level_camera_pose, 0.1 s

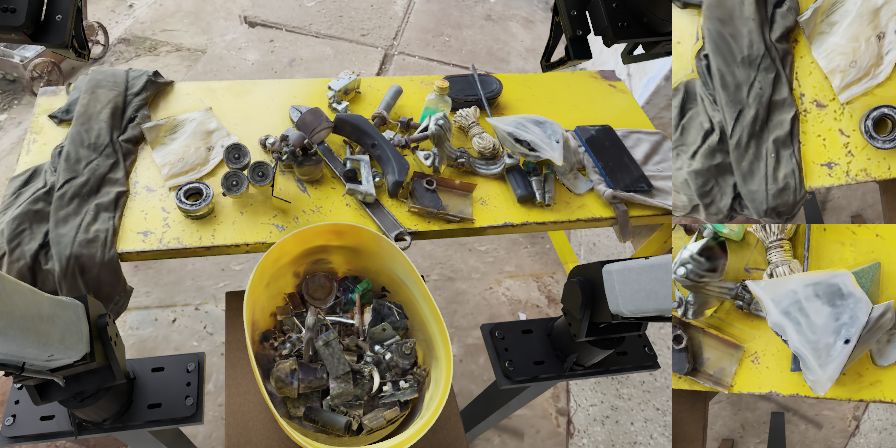R 299 300 448, -8 91 40, 98 0 20, 98. L -284 298 411, 0 91 42, 100 1 -2, 98. Camera 567, 5 82 57, 100 -6 0
R575575362492591540598500520098 L429575353500591542600501498098

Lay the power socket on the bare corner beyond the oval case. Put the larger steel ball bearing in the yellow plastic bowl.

R571577358493591542598499518098 L432577353504590543599501488098
